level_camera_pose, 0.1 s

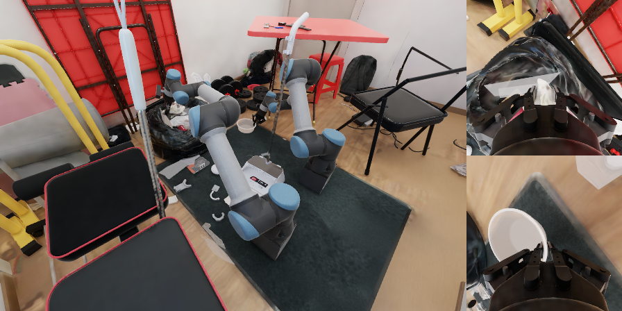R 200 893 1401, -36 93 -2, 93 36 5, 8. L -441 622 1142, -40 89 22, -15 -30 94, 38. Camera 943, 1 67 74, 100 -1 0
R550723600464593498593536505008 L390656536460589522485470594038

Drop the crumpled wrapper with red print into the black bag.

R550723600464593498593536505000 L390656536460589522485470594000
